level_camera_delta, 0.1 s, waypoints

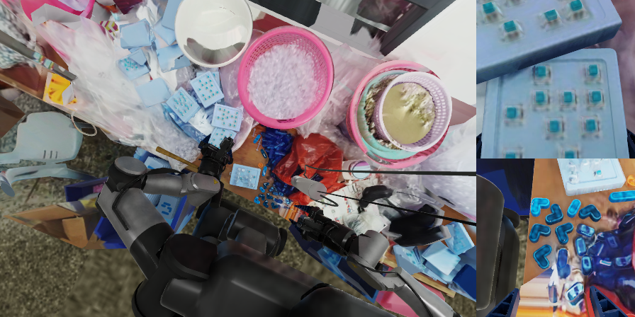R 221 870 -160, -56 79 26, 37 -4 93, 52. L -80 946 133, 14 67 73, 83 32 -45, 93. Camera 993, 0 100 6, 100 0 0

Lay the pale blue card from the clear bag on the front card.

R511487499501509506506 L505485497480492511459
